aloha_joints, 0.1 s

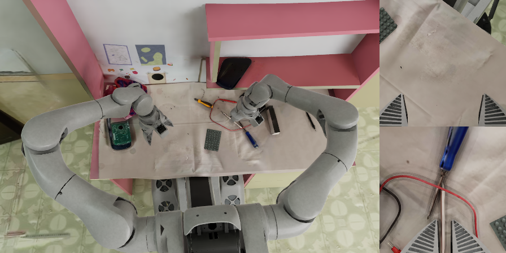R joints 7 -52 -112 -98 -83 56 9, 517 -197 18, 17 14 -98, -65 76 0, 19. L joints -34 50 136 -115 -11 -1 -56, 438 154 109, 0 -10 -99, -57 82 -9, 119. Camera -42 41 1258, 40 -2 -92, -9 -100 -2
[-0.587, 0.866, 2.382, -2.003, -0.184, -0.018, -0.980, 0.99, 0.126, -0.909, -1.963, -1.714, -1.446, 0.970, 0.156, 0.16]

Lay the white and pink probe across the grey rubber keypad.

[-0.587, 0.866, 2.382, -2.003, -0.184, -0.018, -0.980, 0.99, 0.122, -0.907, -1.964, -1.711, -1.449, 0.967, 0.155, 0.00]
